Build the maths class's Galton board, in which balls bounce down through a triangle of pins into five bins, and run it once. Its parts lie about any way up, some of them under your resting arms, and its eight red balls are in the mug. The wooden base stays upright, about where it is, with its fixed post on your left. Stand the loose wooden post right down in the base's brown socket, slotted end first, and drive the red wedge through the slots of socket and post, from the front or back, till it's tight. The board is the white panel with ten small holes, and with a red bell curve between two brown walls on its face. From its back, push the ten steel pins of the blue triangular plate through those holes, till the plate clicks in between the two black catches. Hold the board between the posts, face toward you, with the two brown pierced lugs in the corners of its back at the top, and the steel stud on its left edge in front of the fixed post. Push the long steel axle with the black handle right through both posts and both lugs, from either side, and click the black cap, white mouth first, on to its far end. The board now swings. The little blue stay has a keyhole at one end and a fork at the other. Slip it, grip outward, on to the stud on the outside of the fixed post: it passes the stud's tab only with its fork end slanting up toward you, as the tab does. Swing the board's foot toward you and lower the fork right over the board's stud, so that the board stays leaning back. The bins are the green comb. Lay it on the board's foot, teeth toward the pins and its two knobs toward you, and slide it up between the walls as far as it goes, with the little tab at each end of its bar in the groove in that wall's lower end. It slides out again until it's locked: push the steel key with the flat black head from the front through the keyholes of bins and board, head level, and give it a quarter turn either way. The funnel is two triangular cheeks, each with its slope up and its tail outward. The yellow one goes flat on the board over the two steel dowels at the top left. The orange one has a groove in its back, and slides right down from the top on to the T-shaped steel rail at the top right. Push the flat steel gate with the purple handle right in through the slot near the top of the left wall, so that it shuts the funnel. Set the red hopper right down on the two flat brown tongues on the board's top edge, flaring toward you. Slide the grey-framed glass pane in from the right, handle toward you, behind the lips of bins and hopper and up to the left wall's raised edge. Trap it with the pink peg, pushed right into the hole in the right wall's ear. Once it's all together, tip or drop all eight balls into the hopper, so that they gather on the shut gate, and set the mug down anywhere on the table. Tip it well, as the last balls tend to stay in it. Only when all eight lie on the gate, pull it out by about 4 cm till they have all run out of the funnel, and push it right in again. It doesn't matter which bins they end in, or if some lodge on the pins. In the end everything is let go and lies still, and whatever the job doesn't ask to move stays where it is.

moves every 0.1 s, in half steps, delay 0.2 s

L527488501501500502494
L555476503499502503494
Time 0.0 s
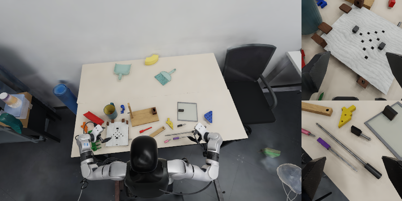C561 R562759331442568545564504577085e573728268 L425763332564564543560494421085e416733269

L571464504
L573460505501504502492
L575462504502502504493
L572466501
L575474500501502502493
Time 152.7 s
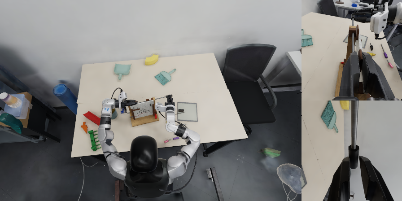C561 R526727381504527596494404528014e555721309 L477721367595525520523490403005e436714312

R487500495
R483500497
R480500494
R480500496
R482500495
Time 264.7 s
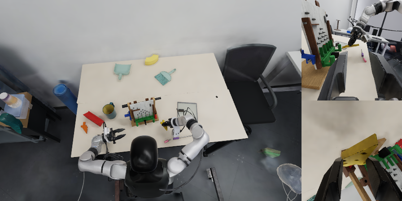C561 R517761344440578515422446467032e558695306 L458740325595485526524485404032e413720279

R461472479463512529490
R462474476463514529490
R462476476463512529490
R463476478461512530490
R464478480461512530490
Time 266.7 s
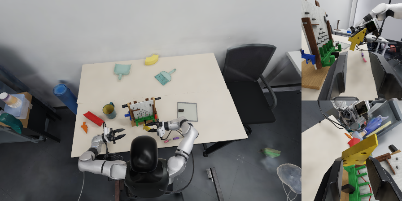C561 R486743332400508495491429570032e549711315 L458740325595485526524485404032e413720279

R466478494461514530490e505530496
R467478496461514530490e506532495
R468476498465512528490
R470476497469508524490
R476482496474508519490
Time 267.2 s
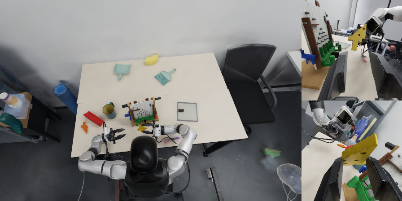C561 R479739331401488505510451586032e548715315 L458740325595485526524485404032e413720279

R487488500482506513490
R488490497485506511490
R486490498485506514490e502518495
R482488495481504516490e502522495
R481486493481504516490
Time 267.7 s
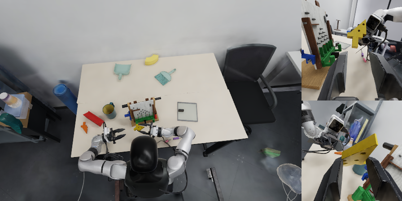C561 R476737331403480512519464591032e546718315 L458740325595485526524485404032e413720279

R484486494484502512490
R489492496491502509490
R495494498494500505490
R496496497
R498496496
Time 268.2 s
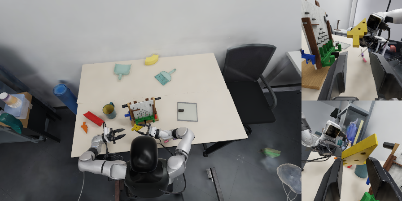C561 R473736330405475516523473594032e546720315 L458740325595485526524485404032e413720279

R497496495
R497496495
hold
hold
hold
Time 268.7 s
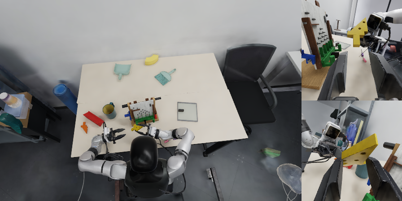C561 R473736330405475516523474594032e546721315 L458740325595485526524485404032e413720279

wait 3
L518496505
L536494511
L532494507
L532496507499500498495
L532496507499500498495
L537494507
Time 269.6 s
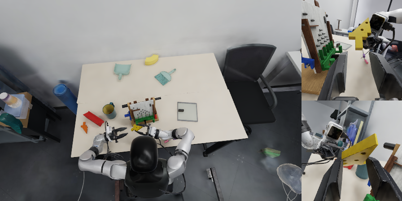C561 R473735330405474516523475594032e546721315 L462739327595486528526485405030e413720280

L531496505
L526496503
L523496502
L521496501
L521496501
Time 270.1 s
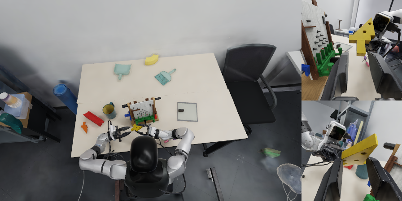C561 R473735330405474516523475594032e546721315 L467739329595486529527485405028e414720281

L521494501
L521494501
L516496501
L511496499
L508496498501502497472
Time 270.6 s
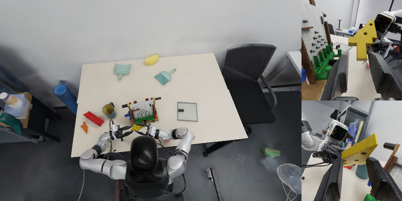C561 R473735330405474516523475594032e546721315 L470738330595486529527485405028e414721282

L506496499501502497472
L505496502499500498486
L505496502499500498487
L504496500499500498487
L504498500
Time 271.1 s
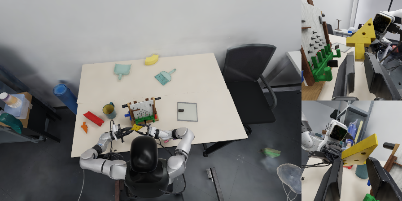C561 R473735330405474517523475594032e546721315 L470738329595486528526485404014e414721282

L504498500
hold
hold
hold
hold
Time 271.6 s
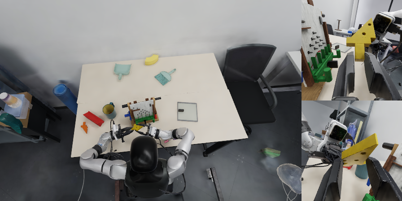C561 R473735330405474517524475594032e546721315 L470738329595486528526485405014e414721282

R497502499502500499514
R497502499502500499514
R499502498502500499512
R504502503
R504502503
R504500503
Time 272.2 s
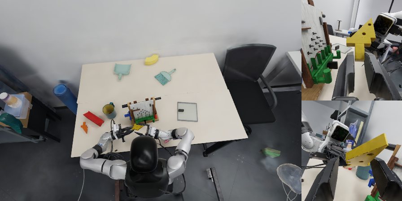C561 R473735329405474516523475594045e546721315 L471738330595485528526484405014e414721282

hold
R530508497
R557514490
R555512489
R539510495509500487500
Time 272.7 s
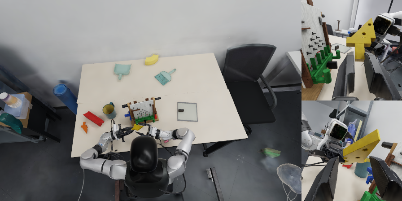C561 R478736330405474518525475593045e548720313 L471738330595485528526484405014e414721282

R533508504517504474500
R531510510521508466500e542458480 L490496507513496509490
R523510511521510466500e536460478 L483494515525492519490
R517508512523508465500 L478490519532490525490
R512504512525508464500 L479486521534490524490
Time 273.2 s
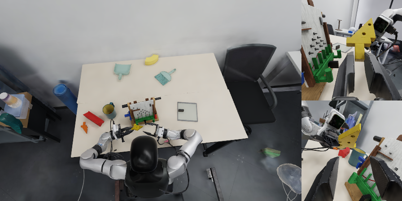C561 R487738332403489522524460588045e556714309 L469738330595489529528491405014e414720282

R518506514525508464500 L479486521535488523490
R519512513523510465500 L480486523536488525490
R520512515523510465496 L478484524536488525490
R520512515522512463500 L478484524536488525490
R521510517522512463495 L480484523535488523490
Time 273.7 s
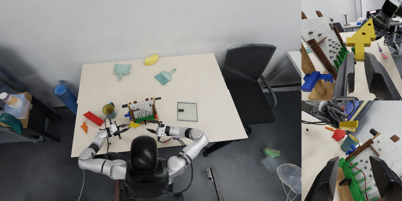C561 R491738336405510528516437576044e561704305 L465736334594500535534522408014e413717281

R520514515522510463500 L483484524535488523490
R523514516522510463500 L485484525534488526490
R523512516522512463500 L488484526534488526490
R524510517522512463500 L491484527536488525490
R523512516522512463500e511492477 L493484528535488523490
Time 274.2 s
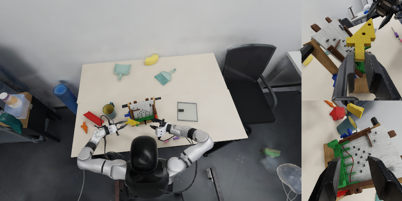C561 R496739341413528540503421561040e564698300 L461733339590508543534550420014e413714281

R516512510513508476500e508500485 L496484529536488525490
R504504505507502488500 L500482529536488525490
L502484532534486526490
L504484531534486526490
L507482530535488523490
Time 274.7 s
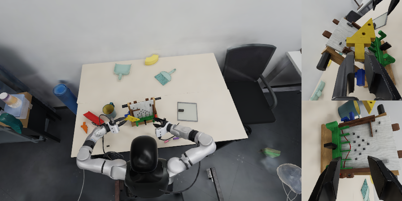C561 R500740343421538548492416554040e566696297 L461731345584513553527575439014e413712282

L508482531535488523490
L507482530533488522490
L508484527529490519490
L507484523526492517490
L506482522524492513490
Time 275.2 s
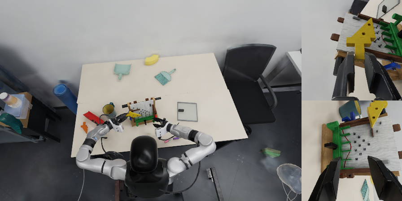C561 R499740343420538547492416553040e566696297 L462730350577514562516590460014e413711282

L507482519523492511490
L508482521523492511490
L507482519520494510490
L506486513513496505490
L503488507506498499490
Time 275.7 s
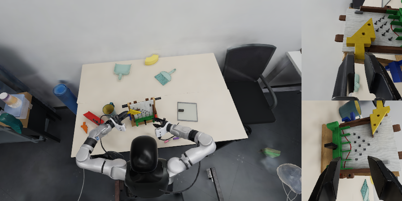C561 R499740343420538547492416553040e566696297 L463728353572513568506597475014e413710282

L504488505
L502488504
L503488505
L502490504
L501492502
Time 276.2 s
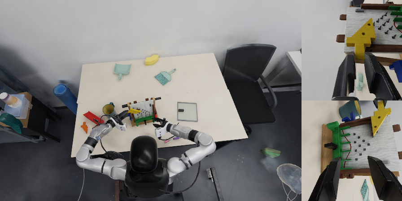C561 R499740343420538547492416553040e566696297 L464728354572512568505597477014e413710283

L499494503
hold
hold
hold
hold
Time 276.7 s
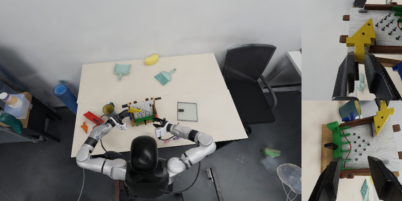C561 R499740343420538547492416553040e566696297 L464726354572511569507597478014e414710283

L498502505
L496504511498502501490
L495504513
L497504508
L497504504
hold
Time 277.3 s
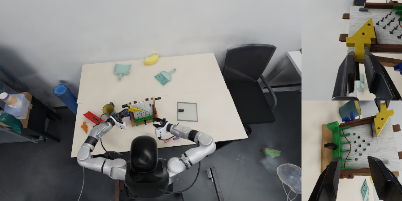C561 R499740343420538547492416553040e566696297 L463727356572511568507597477014e414711284

hold
hold
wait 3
L500502500501502502490
hold
hold
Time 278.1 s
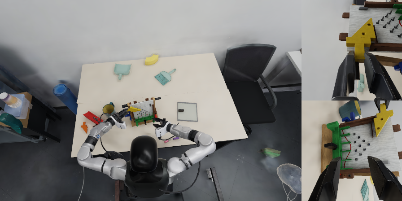C561 R499740343420538547492416553040e566696297 L463727356573511568506597477014e414712285

hold
L499502503
L497502508
L496502511
L496502511
L497502508
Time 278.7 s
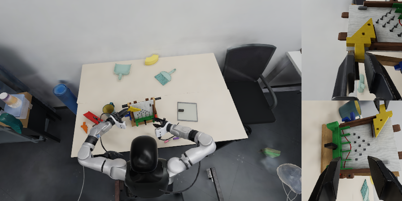C561 R499740343420538547492416553040e566696297 L463727357573512567506597477014e414712285

hold
hold
hold
hold
hold
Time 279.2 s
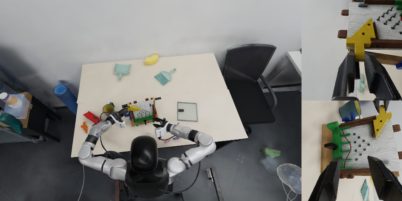C561 R499740343420538547492416553040e566696297 L463728358573512567506597477014e415713286

hold
hold
L499502503
L497502508
L497502508
L499502503
L498500501
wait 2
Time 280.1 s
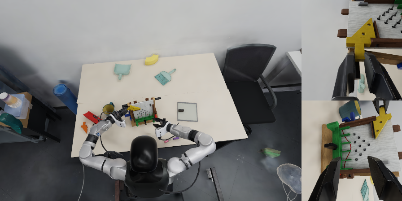C561 R499740343420538547492416553040e566696297 L463728359573512567506597477014e415714287

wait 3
L500500500500500500515
L501500497500500500515
L501500497500500500512
hold
L487498486
L473498475
L459504464499498489500
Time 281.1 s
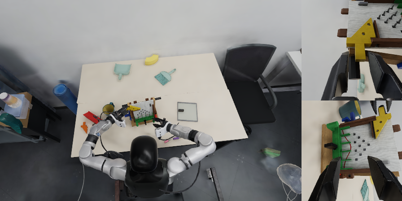C561 R499740343420538547492416553040e566696297 L462728359572512568505597477027e415713286

L452508461500494478500
L451518468502488466500
L455524479503484461500
L457532485502482457500
L458536487500482458500
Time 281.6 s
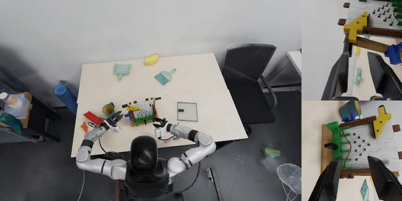C561 R499740343420538547492416553040e566696297 L451732352568501573523595478027e413713281

L456536486499480461500
L455534484497478461500
L455532484495476462500
L453530485494474463500
L451526486492470464500
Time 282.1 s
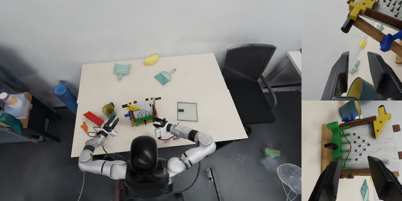C561 R499740343420538547492416553040e566696297 L442740349553483583553583484027e413721278

L452524483488470466500
L453522485486468467500
L455520484485466467500
L453520485485466469500
L454522482484466470500
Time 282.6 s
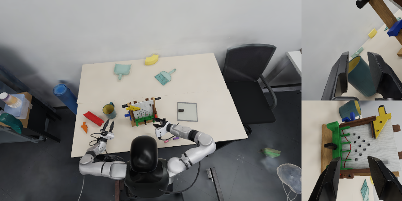C561 R499740343420538547492416553040e566696297 L432744346527478594575566494027e413723275

L454524482484466470500
L453524480482466471500
L453524480482466471500
L455526479481466469500
L455528479481468469500
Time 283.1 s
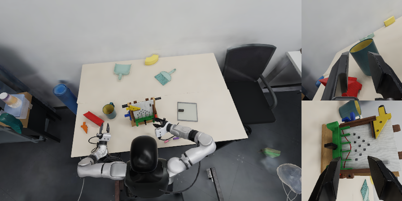C561 R499740343420538547492416553040e566696297 L421747343498485599587548509027e412722272

L454528478481468469500
L454528478482466471500
L456528477481466469500
L456530477479466470500
L454532478479468470500
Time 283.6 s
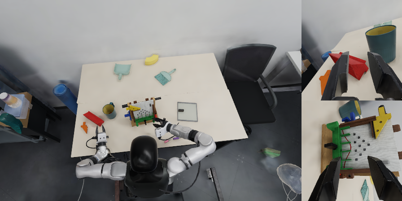C561 R499740343420538547492416553040e566696297 L412751340471499596592529528027e412719270

L449536480479468470508
L446538484479468470508
L442540490478468468508
L440538495478470468505
L438540501479472470509
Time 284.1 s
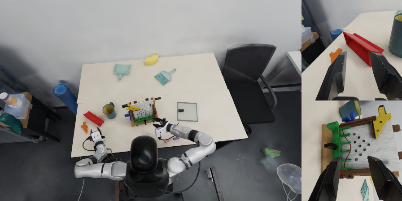C561 R499740343420538547492416553040e566696297 L401756337453518586588515545035e412716271

L442538503482478475507
L448534503484480481500
L468524498488488488500
L474522497490490489509
L475520499491492491509
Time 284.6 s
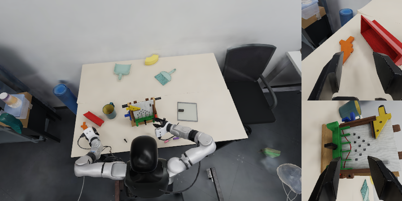C561 R499740343420538547492416553040e566696297 L390762339443539573580503560044e412714272

L471516500492492493505
L478516500492494493500e500514491
L479514499493494494500e500516491
L481506502496494495500
L482498509499496498500
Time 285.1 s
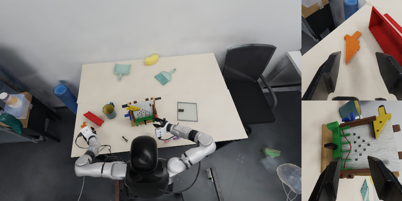C561 R499740343420538547492416553040e566696297 L385767339443548566576500565052e412715273

L483508501496496495500
L486508498495496498500
L492506497e501512493
L494504496e500512491
L495498498
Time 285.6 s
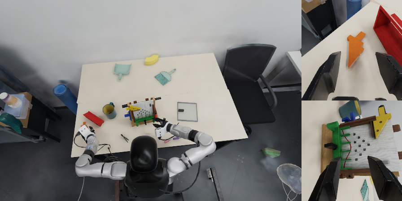C561 R499740343420538547492416553040e566696297 L383767340443551564574498567052e412717273

L494494501
L496500497
L496500497
L498502496
L498502496
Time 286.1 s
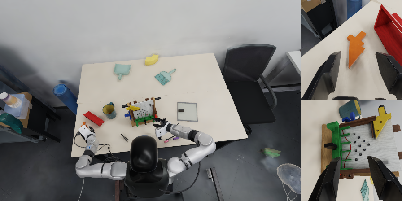C561 R499740343420538547492416553040e566696297 L383767340442550565574499567052e412718272

hold
hold
hold
hold
hold
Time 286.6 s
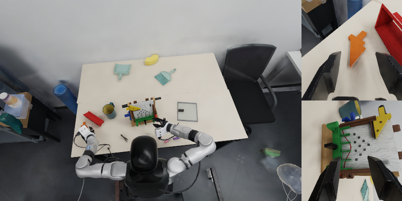C561 R499740343420538547492416553040e566696297 L382767340442550564574500567052e412719272

L490514511
L482524522
L482526522
L480524514496502502494
L482520513498502501494e511534508
L485518514e511532508
L485508514
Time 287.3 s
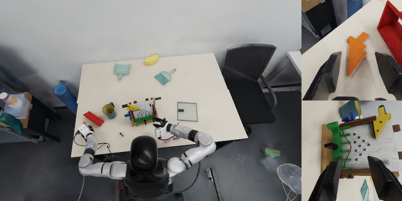C561 R499740343420538547492416553040e566696297 L379772344443550564574499567048e413725275

L489500510
L495502509
L496506511
L493508514
L493510512
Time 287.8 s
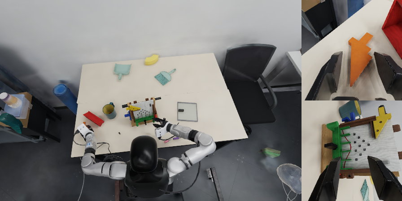C561 R499740343420538547492416553040e566696297 L377774346442550564574499567048e415729277

L494506507
L500504504498502501460
L504502503500502500460
L504500505500502500468
L507500506500502500469
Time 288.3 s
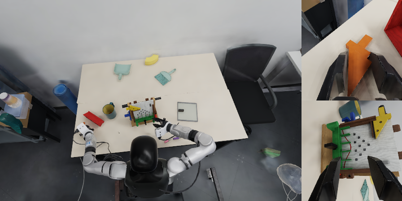C561 R499740343420538547492416553040e566696297 L375775347442550564574500567032e416730279

L504502505500502500469
L504500505500502500469
hold
hold
hold
